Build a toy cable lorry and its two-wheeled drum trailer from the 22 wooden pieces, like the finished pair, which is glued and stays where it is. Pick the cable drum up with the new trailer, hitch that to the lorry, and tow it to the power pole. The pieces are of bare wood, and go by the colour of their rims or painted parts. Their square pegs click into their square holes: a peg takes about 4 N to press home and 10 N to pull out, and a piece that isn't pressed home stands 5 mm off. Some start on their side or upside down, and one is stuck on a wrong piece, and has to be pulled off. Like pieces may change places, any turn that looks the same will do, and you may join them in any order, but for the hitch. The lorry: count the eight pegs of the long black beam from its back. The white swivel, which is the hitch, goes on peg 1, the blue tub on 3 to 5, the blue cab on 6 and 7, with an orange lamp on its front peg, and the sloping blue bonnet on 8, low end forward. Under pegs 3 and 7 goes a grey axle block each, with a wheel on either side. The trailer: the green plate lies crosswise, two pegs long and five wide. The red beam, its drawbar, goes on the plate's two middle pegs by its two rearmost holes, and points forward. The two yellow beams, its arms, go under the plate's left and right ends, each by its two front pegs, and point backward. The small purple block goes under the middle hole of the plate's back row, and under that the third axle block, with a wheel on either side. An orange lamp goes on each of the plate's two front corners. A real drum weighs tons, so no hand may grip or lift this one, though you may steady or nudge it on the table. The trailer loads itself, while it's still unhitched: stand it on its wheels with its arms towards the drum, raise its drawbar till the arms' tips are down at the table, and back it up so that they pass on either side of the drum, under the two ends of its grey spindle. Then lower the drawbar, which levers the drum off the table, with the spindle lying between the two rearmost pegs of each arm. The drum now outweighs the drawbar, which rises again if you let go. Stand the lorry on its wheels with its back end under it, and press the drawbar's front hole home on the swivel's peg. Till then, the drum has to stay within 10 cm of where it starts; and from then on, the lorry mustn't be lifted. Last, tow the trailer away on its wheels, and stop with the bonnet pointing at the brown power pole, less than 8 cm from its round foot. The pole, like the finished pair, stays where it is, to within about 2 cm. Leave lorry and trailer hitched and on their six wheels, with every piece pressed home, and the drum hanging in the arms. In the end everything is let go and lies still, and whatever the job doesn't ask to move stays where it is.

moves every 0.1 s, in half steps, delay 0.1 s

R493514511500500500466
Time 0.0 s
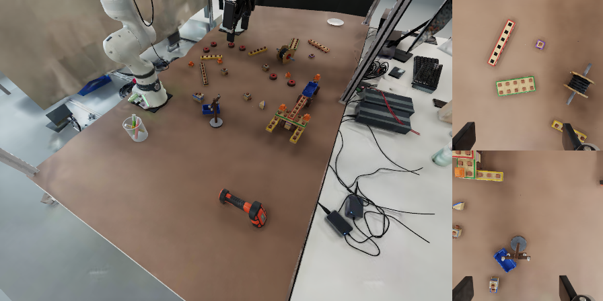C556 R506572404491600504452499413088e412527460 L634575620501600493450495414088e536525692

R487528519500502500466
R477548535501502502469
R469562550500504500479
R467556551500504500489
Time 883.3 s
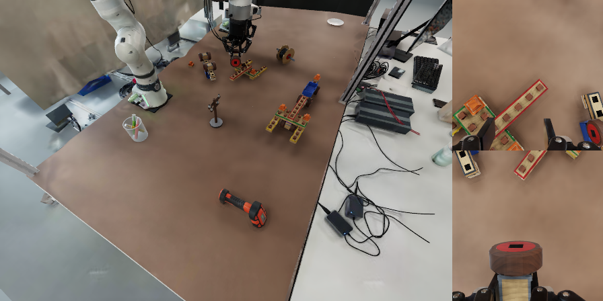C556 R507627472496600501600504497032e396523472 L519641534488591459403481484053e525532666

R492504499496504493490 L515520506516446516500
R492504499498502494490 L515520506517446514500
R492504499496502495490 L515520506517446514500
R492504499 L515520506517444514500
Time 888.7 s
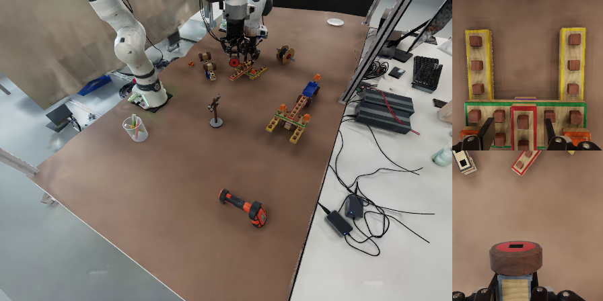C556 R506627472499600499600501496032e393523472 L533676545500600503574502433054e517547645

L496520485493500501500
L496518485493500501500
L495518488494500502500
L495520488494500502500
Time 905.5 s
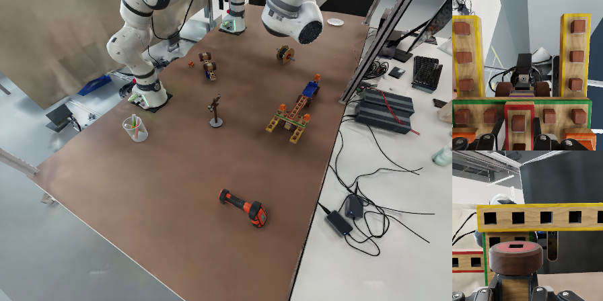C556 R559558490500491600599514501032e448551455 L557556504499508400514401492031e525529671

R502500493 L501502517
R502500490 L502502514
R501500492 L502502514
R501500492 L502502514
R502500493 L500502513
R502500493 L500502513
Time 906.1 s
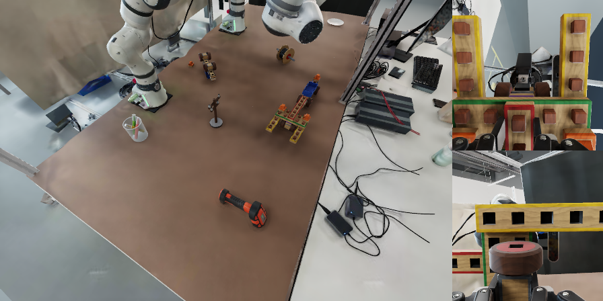C556 R559558491500491600599514502032e448551455 L557556504499508400514401492031e525529671

R502500493 L501502510
R501498494 L501502507
R501498494
L495498497
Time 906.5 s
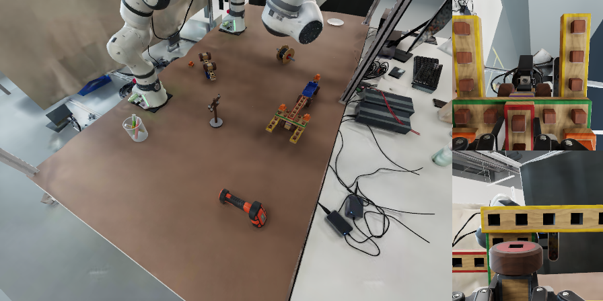C556 R559559490500491600599514501032e448551455 L558557506499509400514401491031e525529672

L489494493
L489494493
L492494494
L496496495
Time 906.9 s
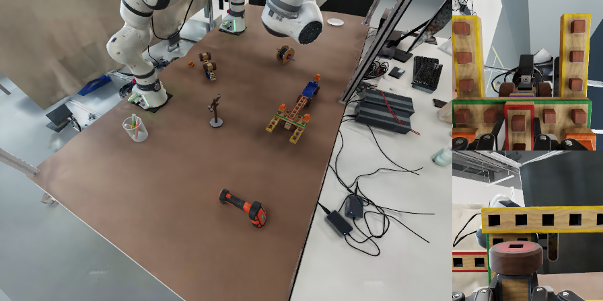C556 R559559489500491600599514501032e448551454 L558557506499509400514401491031e525529673

L499496496
L500498497
L500498497
L500498497
L502498496
L503498497
L503498497
L503498497
L503500497
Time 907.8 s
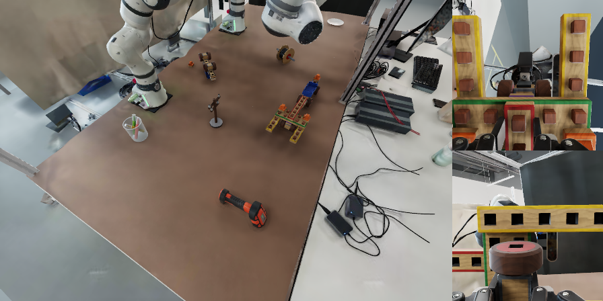C556 R559558490500491600599514501032e448551455 L557556506498508400514401492031e525529673

L503502497
L503502497
L503504497
L503502497
L502502499
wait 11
L500500500
L500500497
hold
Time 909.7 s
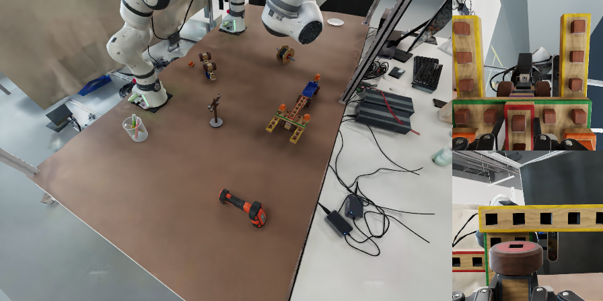C556 R559558490500491600599514501032e448551455 L557556505498508400514401492031e525529672

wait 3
L499500498
L499500498
hold
L500500497
L500502497
hold
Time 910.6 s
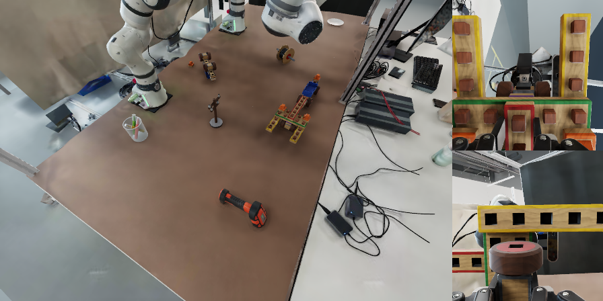C556 R559558490500491600599514501032e448551454 L558556504499508400514401492031e525529672

L500502497
L499500496
L499500496
L499500493
L499500493
L499500493
L498500494
L499500496
L499500496
L499500496
L499500496
hold
R498500504
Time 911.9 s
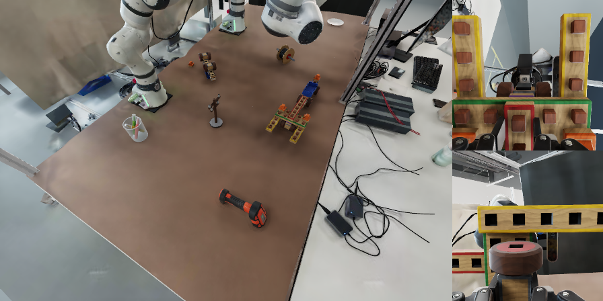C556 R559558489501491600599514501032e448551454 L558556504499508400514401492031e525529671

R499500506 L500502500
R499500506 L500504503
R499500506 L499504508
R499500506 L499502514
R499500506 L500502516
R499500506 L500502516
R499500506 L500502516
R499500506 L500502516
R499500506 L500502516
R499500506 L500502516
R499500506 L500502516
R499500506 L500502516
R499500506 L500502516
R499500506 L500500516
R499500506 L498498517
R499500506 L499498514
R499500506 L499498514
R499500506 L499498514
R499500506 L499500514
R499500506 L499500514
R499500506 L499500511
R499500506 L499500511
R499500506 L499500511
R499500506 L499500511
R499500506 L499500511
R499500506 L498500510
R499500506 L499500508
R499500506 L499500508
R499500506 L499500508
R499500506 L499500508
R499500506 L499500508
R499500506 L499500508
R499500506 L499500508
R499500506 L499500508
R499500506 L499500508
R499500506 L497498513
R499500506 L498498517
R499500506 L500498516
R499500506 L499498514
R499500506 L499498514
R499500506 L499498514
R499500506 L499498514
R499502506 L499498511
R499500506 L499500511
R499502506 L499500511
R499500506 L499500511
R499500506 L499500511
R499500506 L498500510
R499500506 L499500508
R499500506 L499500508
R499500506 L499500508
R499500506 L499500508
R499500506 L499500508
R499502506 L499500508
R499500506 L499500508
R499500506 L499500508
R499502506 L499500508
R499500506 L499502506
R499500506 L500504503
R499500506 L499504508
R499500506 L500502513
R499500506 L500502516
R499502506 L500502516
R499500506 L500502516
R499500506 L500502516
R499500506 L500502516
R499500506 L500502516
R499502506 L500502516
R499500506 L500502516
R499500506 L500502516
R499502506 L500502516
R499502506 L500504516
R499500506 L500502513
R499500506 L500504513
R499502506 L500502516
R499500506 L498500517
R499500506 L498498520
R499502506 L497496521
R499502506 L497496521
R499502506 L497498521
R500502503 L497498518
L498500517
R502502490 L500502516
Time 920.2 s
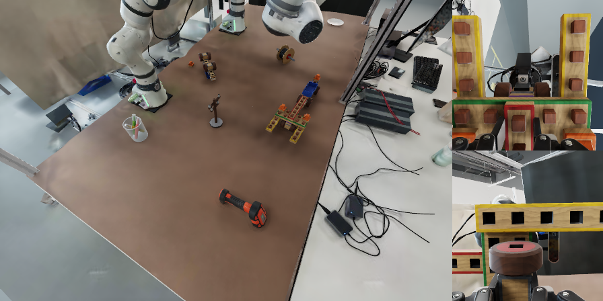C556 R559558491499491600599514502032e448551455 L557556504499508400514401492031e525529671

R502502490 L500502513
R502502490 L500502513
R502502490 L501502510
R502502490 L501502510
R502502490 L501502510
R501502492 L501502510
R501502494 L499502508
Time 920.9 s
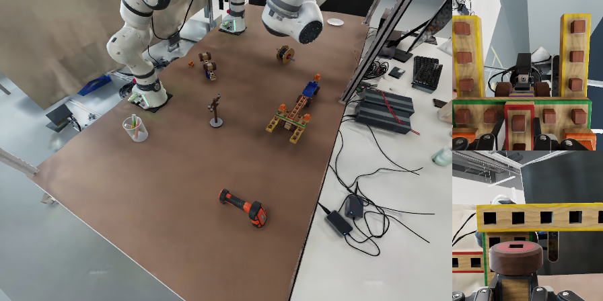C556 R559558490500491600599514502032e448551455 L557556505499508400514401492031e525529672

L498500507
L497498503
L494496499
L496496498
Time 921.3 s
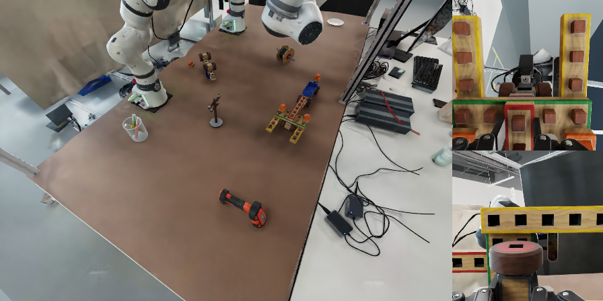C556 R559558489500491600599514501032e448551454 L558557506499509400514401491031e525529672

L497496497
hold
hold
hold
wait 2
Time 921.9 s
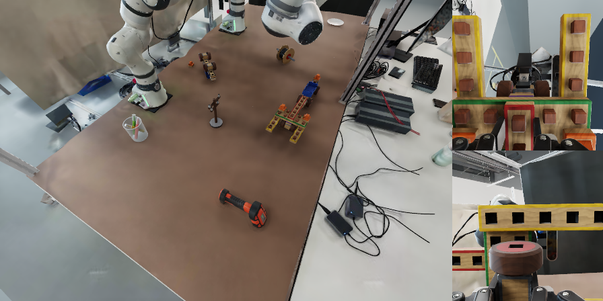C556 R559558489500491600599514501032e448551454 L557556506499508400514401491031e525529673

L502500496
L501500494
L501500494
L501500494
L501500494
L499500493
L499500493
L499500493
L499500493
L499500493
L501500494
L501500494
L502502496
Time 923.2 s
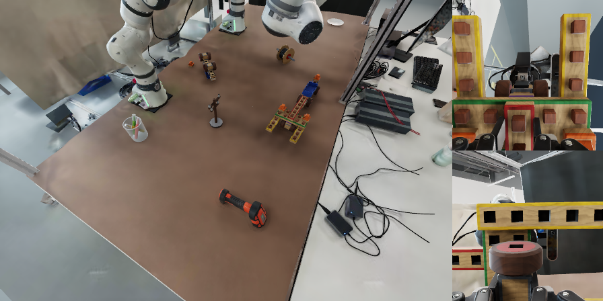C556 R559558490500491600599514501032e448551454 L557556505498508400514401492031e525529672

L502502496
hold
hold
hold
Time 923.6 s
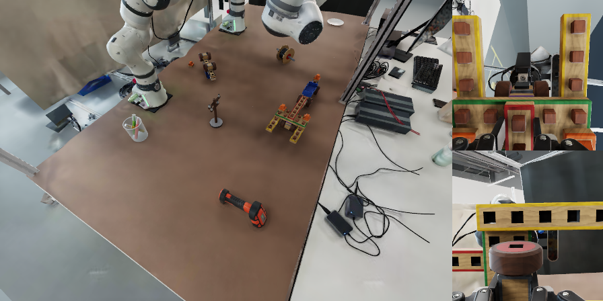C556 R559558490500491600599514501032e448551454 L557556504498508400514401492031e525529672

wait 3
L500500503
L501500504
L499500506
L499500506
L499500506
L499500506
L499500506
L499500506
L499500506
L499500506
L499500506
L499500506
L499500506
L499502506
L498502504
L498504504
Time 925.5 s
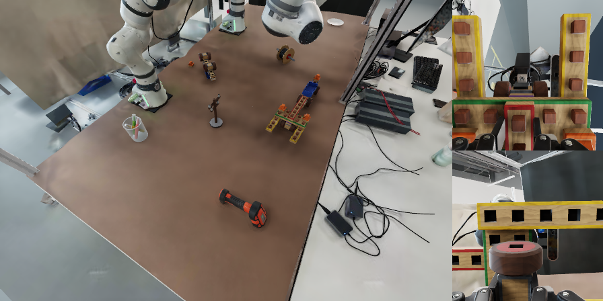C556 R559558490500491600599514501032e448551454 L557556505499508400514401492031e525529672

L498504504
hold
hold
hold
hold
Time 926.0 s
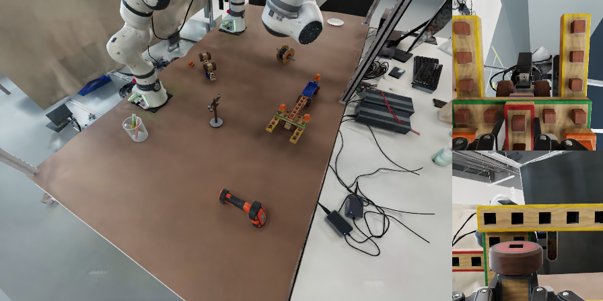C556 R559558490500491600599514501032e448551454 L557556505499509400514401491031e525529672

hold
L500498497
hold
L502498496
L502500496
L503500495
L502500493
L502500493
L502500493
L501500492
L502500490
L502500490
L502500490
L501500489
L503500487
L503498487
L501498489
L501498492
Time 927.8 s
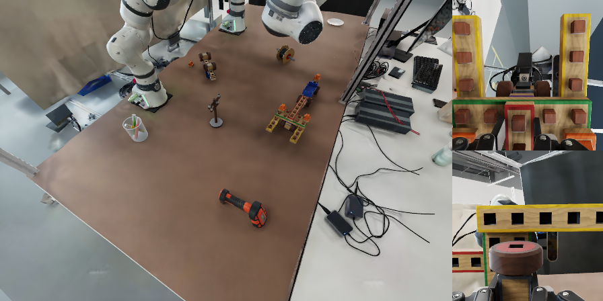C556 R559558490500491600599514501032e448551454 L557556504499508400514401491031e525529672

L501500494
L501500494
L499500496
L499500496
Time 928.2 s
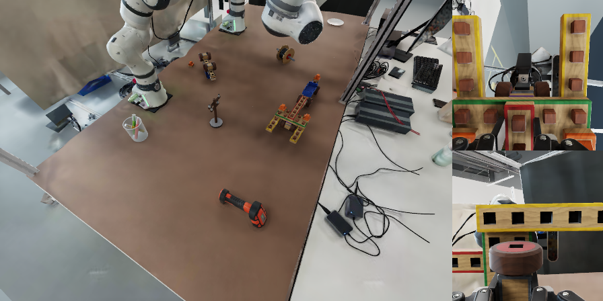C556 R559558489500491600599514501032e448551454 L557556504499508400514401492031e525529671

hold
hold
hold
hold
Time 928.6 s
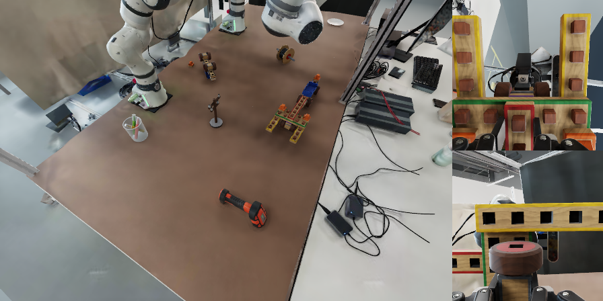C556 R559558489500491600599514501032e448551454 L557556503499508400514401492031e526530670

hold
L499500498
L500500497
L499500496
L499500493
L499500493
L499500490
R501498510 L497502487
R498498520500498500490 L496502483
R499496527 L496502480
R499496533 L495502478
R499496533500496500490 L495504478
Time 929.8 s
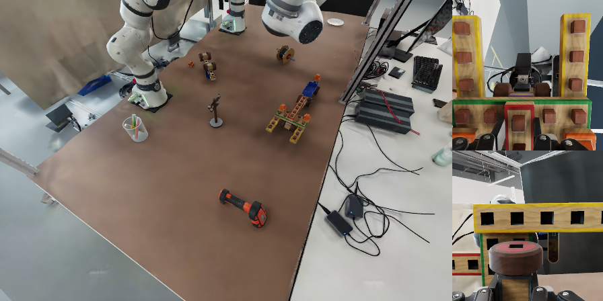C556 R559558490500491600599514501032e448551455 L557556502499508400514401492031e526530669

R496496539 L494504477
R496496545 L493506472
R495496551 L491506471
R495496551 L491506471
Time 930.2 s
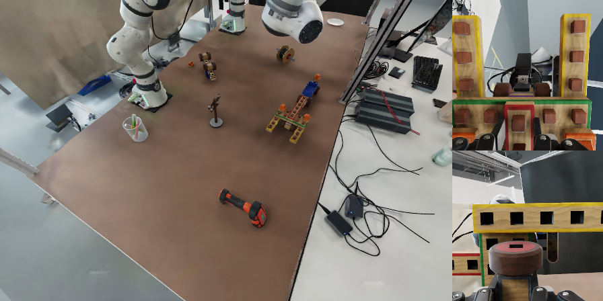C556 R559558490500491600599514501032e447551455 L557556502499509400514401491031e526530669

R497496552 L491506471
R497496552 L493506470
R497496552500494500490 L493506470
R497496552500494500490 L491508471
R495496551500494500490 L491506471
R495496551500494500490 L491506471
R495496551500494500490 L491506471
R496496539 L495506478
R497498528500496500490 L494506484
R498498525 L496506485
R498498520 L497506490
R497500513 L498504494500500500490
R498500507500498500490 L499504498
R498500501 L500504503
L500504503
R499500498 L501504504
R499500496 L501504507
R499502493 L501504510
R499502490 L499504511
R498502491 L500504513
R498502491 L500504513
R498502491 L499504511
R498502491 L499504511
R498502491 L499504511
R498502491 L499504511
R499500490 L500502513
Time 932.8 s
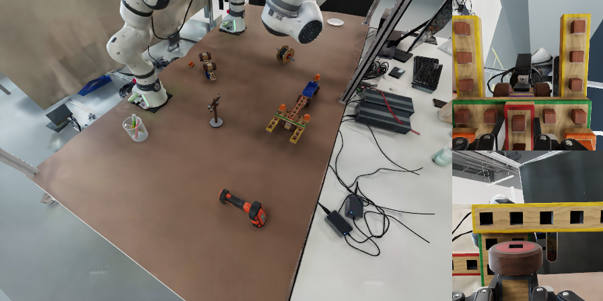C556 R559558490500491600599515501032e447551455 L557556502500509400514401491031e525530669

R499500490 L502502512
R501498492 L502500512
R501498489 L502500512
R501498489 L502500509
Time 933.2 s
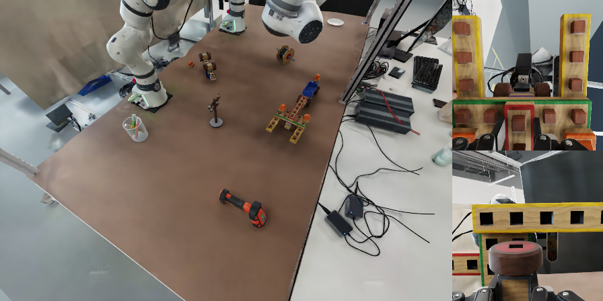C556 R559559490500491600599515502032e447551454 L557556502500509400514401491031e525530669

R500498487 L501500507
R500498487 L501500507
R500498487 L501500507
R499500493 L500502503
R499500498 L499504498
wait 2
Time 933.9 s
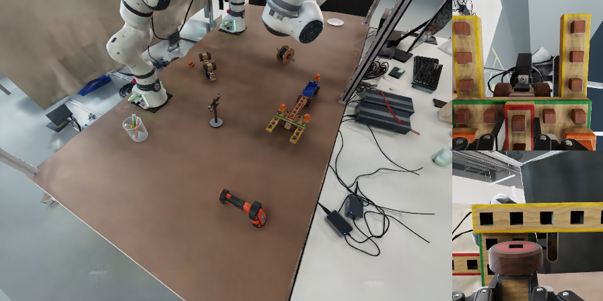C556 R559559490499492600599514502032e448551454 L557557502500509400514401491031e525530669

R499500498500500500516
R499500498500500500516
R499500498500500500516
R498500501500500500508
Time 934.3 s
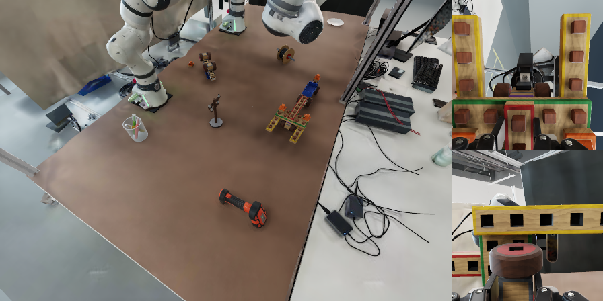C556 R559559490500492600599515501044e448551454 L557558503500510400514401491031e525530669

R498500507 L499490496
R498500510 L499488496
R498500510 L499488496
R498500507 L501490494
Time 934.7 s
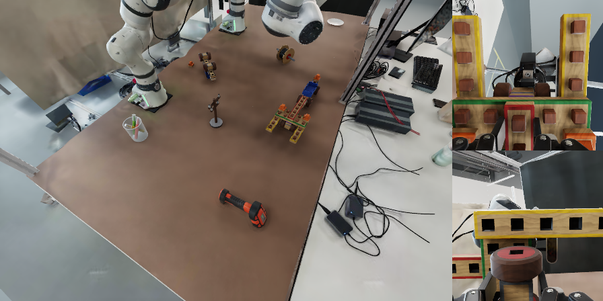C556 R559559490500491600599514501048e448551454 L557558503500510400514401490031e525530669

R499500506 L502492496
L502494496
L502496496
R501502489 L501498504
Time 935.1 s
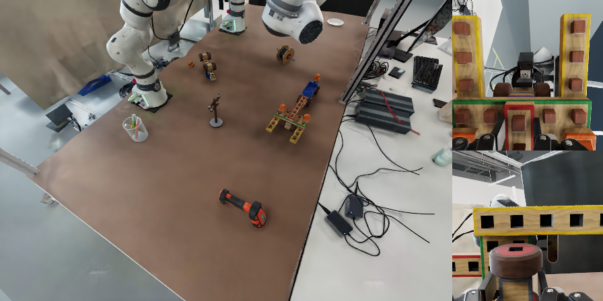C556 R559558490499491600599514502048e448551454 L557557503500509400514401491031e525530670

R501504476 L500498513
R501504457 L501498523
R500504448 L500500528
R501506442 L499502533
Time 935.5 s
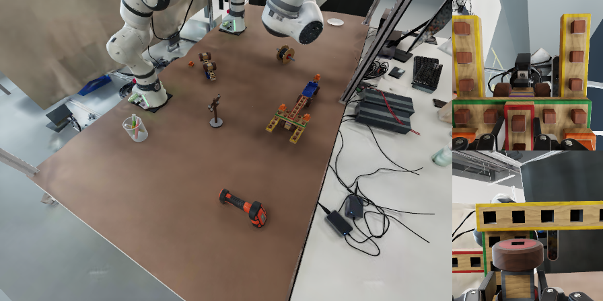C556 R559559488500492600599514501048e448551454 L557556503500509400514401492031e525530670

R503506453 L496506529
R504508461 L494508524
R504508468 L493510519
R504506471 L494510515
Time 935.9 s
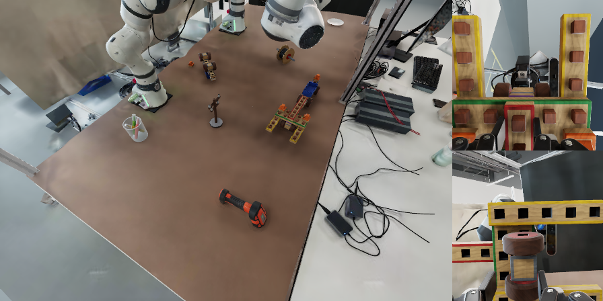C556 R558559482500492600599515501048e448553451 L558555505500508400514401492031e525529672

R504504471 L496510514
R506504469 L496508511
R504504468 L498504510
R504504471 L499502506
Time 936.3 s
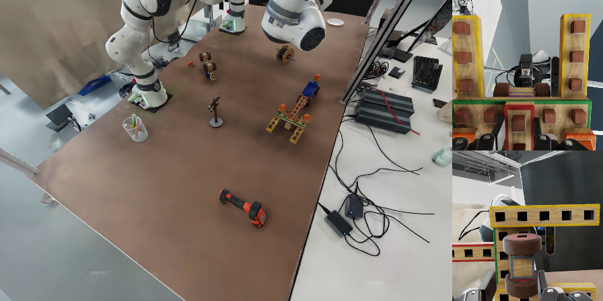C556 R558559480500492600599515501048e449554450 L557556507500509400514401491031e525528673

R504504476 L500500503
R504504483
R504502486
R504502489
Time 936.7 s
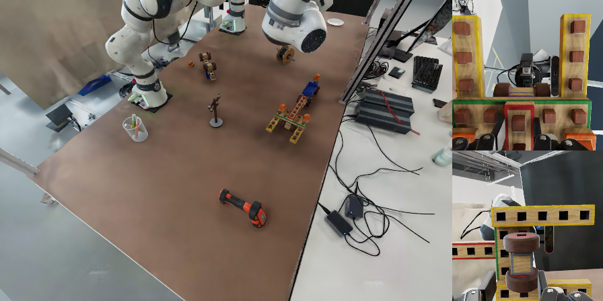C556 R558559478500492600599515501048e449555449 L557557508500509400514401491031e525528674

R504502489
R504500492
R502500496
R502496499
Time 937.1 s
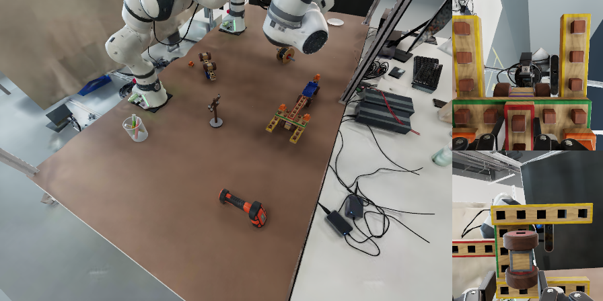C556 R559560477499492600599515502048e450557448 L557556508500509400514401491031e525528674

R501496502
R501494502
R500496503
hold
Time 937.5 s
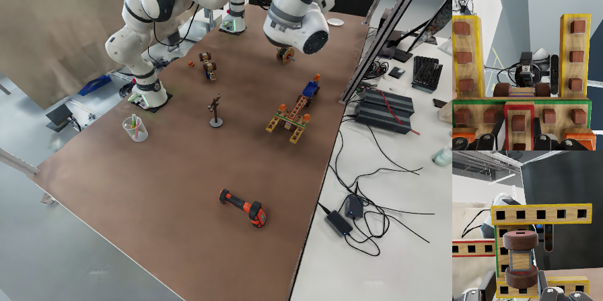C556 R559560476499492600599514502048e450557448 L557556508500509400514401491031e525528674

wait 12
L500498497
L500496497
hold
hold
hold
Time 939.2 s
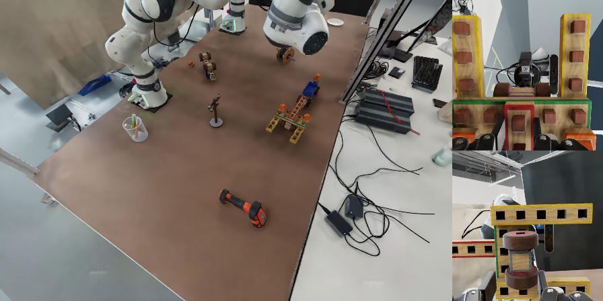C556 R559560477499492600599515502048e450557448 L557556507500509400514401491031e525528674

hold
hold
hold
hold
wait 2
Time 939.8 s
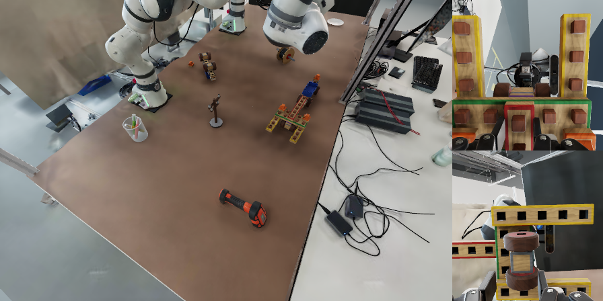C556 R559560477499491600599515502048e450557448 L557556507500509400514401491031e525528674

hold
L500510503507500502490
L501518507513500503490
L500532513527498504490
L500546518536498506490
L499554524542498507490
